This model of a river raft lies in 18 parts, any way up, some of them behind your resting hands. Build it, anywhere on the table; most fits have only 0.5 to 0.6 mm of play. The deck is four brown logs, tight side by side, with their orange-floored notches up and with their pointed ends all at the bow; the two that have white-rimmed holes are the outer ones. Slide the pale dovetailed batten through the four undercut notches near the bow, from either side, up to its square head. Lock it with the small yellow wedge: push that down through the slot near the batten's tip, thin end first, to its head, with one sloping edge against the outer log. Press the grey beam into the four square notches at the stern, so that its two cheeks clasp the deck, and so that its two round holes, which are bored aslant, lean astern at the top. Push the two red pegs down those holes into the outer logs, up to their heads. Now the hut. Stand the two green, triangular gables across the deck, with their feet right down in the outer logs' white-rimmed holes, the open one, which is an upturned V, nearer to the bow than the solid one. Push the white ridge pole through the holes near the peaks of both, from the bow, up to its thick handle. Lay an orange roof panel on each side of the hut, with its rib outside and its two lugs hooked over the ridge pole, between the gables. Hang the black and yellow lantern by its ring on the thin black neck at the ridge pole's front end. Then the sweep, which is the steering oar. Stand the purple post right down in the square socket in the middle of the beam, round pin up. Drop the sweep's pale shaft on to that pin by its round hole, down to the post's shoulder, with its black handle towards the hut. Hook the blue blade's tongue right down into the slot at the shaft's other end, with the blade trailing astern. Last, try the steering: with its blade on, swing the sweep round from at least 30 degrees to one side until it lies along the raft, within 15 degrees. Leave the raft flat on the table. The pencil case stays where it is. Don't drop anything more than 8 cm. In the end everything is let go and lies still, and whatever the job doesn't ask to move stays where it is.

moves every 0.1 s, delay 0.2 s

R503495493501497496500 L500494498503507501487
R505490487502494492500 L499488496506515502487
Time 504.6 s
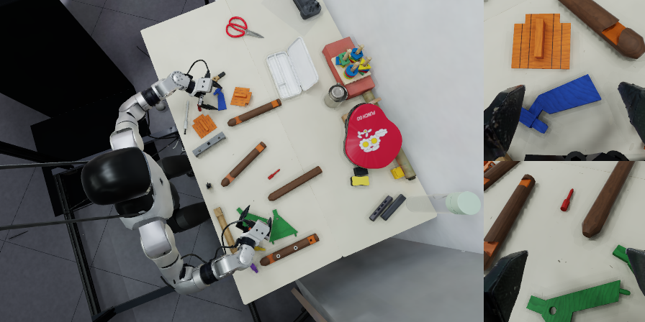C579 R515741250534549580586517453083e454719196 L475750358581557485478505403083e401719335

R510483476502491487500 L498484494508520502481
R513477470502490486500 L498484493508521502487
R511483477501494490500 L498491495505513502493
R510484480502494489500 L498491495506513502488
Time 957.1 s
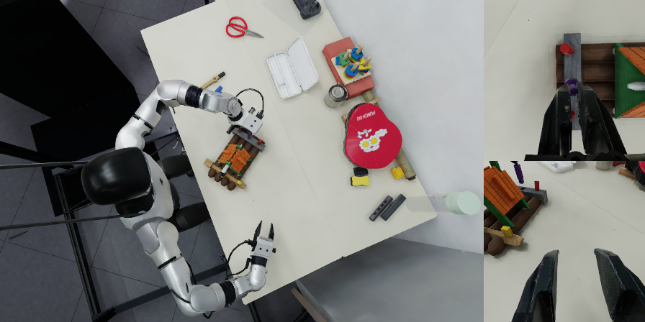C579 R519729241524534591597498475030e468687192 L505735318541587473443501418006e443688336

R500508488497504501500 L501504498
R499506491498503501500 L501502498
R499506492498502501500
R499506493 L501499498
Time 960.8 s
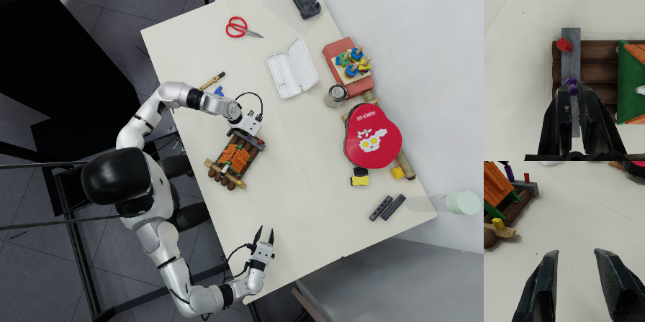C579 R520731237528537589596498471030e467686192 L504740317541587473444501417006e443691337

L500507500
L500505499
L500504499
L500504499
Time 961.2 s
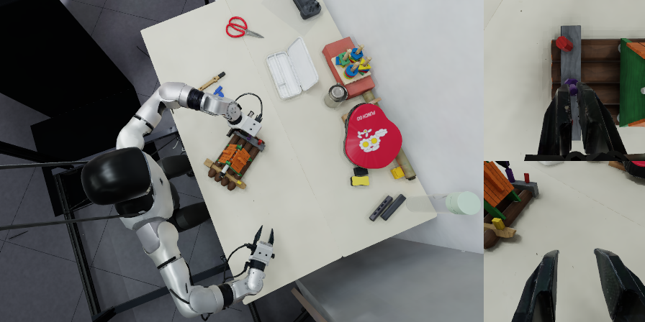C579 R520731237528537589596498471030e467686192 L504741317541587473444500417006e442692337

L500504499
L500504499
L500504499
L500504499
L500504499
L500504499
L500504499
L500504499
L500504499
L500504499
L500502499
L500500500
L500500500500500500515
L500500500500500500515
L500500500500500500512
L501499500
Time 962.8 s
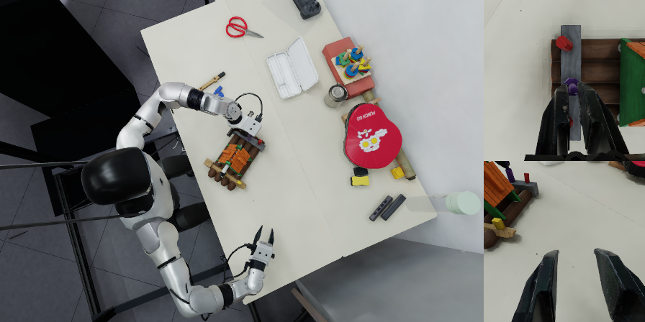C579 R520731237528537589596498471030e467686192 L504742317540587472444500417018e442692337

L502499500
L502499500
hold
L499494501
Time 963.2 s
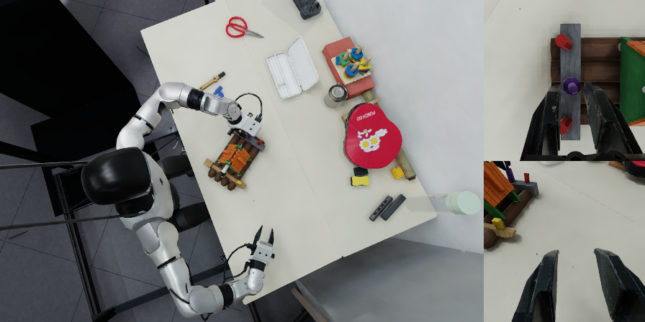C579 R520731237528537589596498471030e467686192 L504742317540587472444500417020e442692337

L497490503
L493483505
L491480505
L489477504
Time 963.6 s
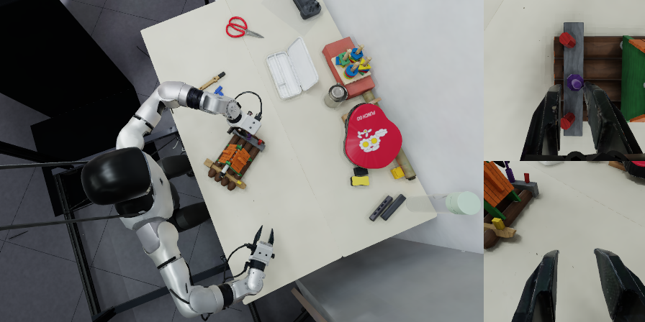C579 R520731237528537589596498471030e467686192 L503739319541588474444501417020e441691337

L489477503
L493484501
L497492498
L499497496
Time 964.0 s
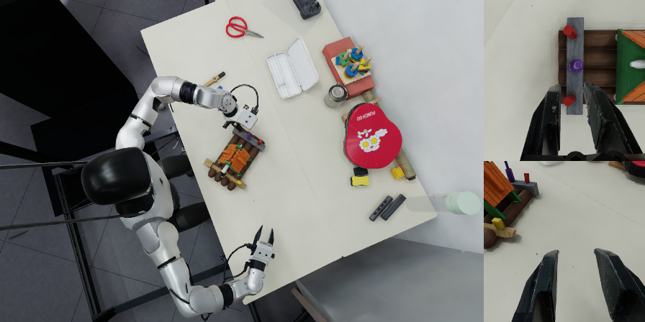C579 R520731237528537589596498471030e467686192 L500732322541588474444501417020e438687339

L500498497
L501497497
L501498498
L501498498
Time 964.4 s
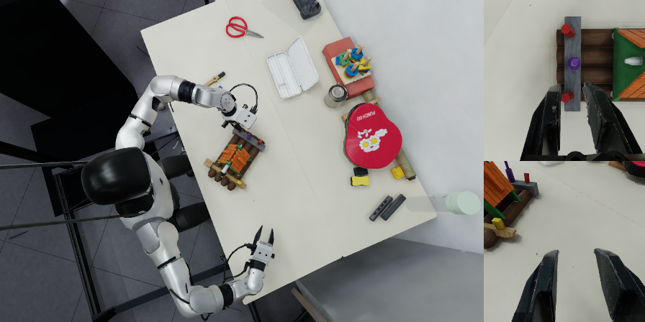C579 R520731237528537589596498471030e467686192 L500732321540588474444501417020e438687339

L500499498
hold
hold
hold
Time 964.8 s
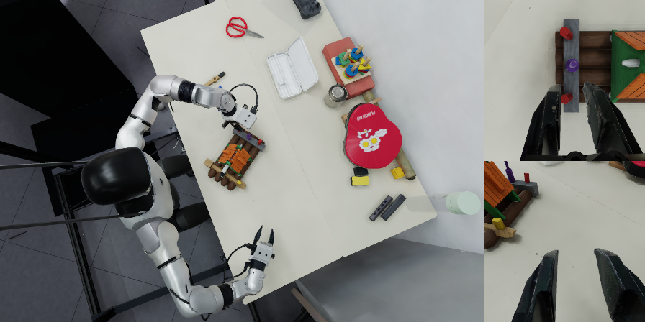C579 R520731237528537589596498471030e467686192 L500732321540587473444500417020e438687339

hold
L496502509500491500512
L493503517500483500512
L487505526499478500511
L484504531499478500506
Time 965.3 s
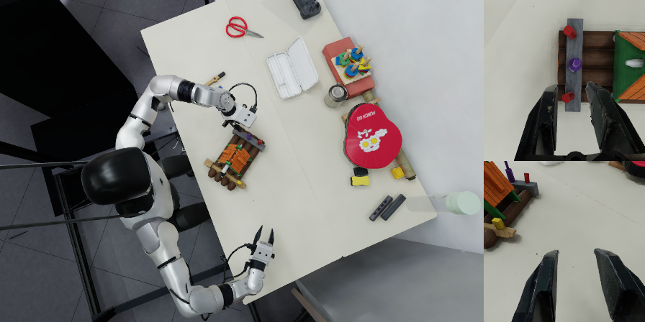C579 R520731237528537589596498471030e467686192 L499732324543587477452501412031e436687340

L482504535500479500500
L482504535500481500500
L486504527500486500500
L486504528500486499500
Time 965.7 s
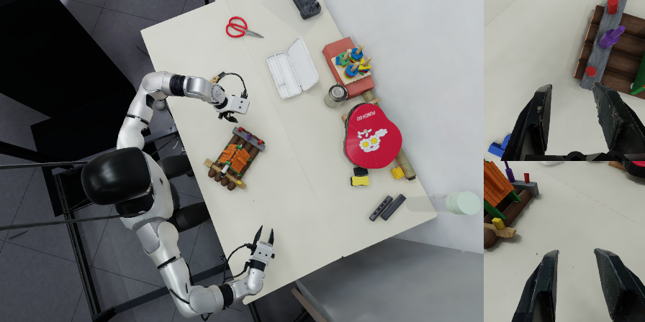C579 R520731237528537589596498471030e467686192 L493734336547588489476501403036e429689343

L486505531499486499500
L484505533499485499500
L485505534500485499500
L484506535500484499500
